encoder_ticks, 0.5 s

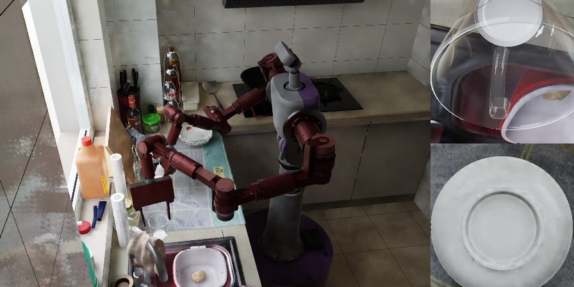R joints 161 -106 -116 -60 16 99 10, 608 41 70, 39 17 -91, 42 -91 1, 92. L joints -2 76 -7 -60 -73 111 32, 610 339 97, -9 33 -94, -97 -26 0, 92. Camera 511 1558 1278, -9 -82 -56, -99 11 0
3885,844,727,1364,2227,3177,2163,92,2022,2915,1968,1369,1213,3313,2409,92

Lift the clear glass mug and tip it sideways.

3933,818,773,1334,2208,3264,2160,92,2037,2901,1970,1355,1221,3302,2410,34
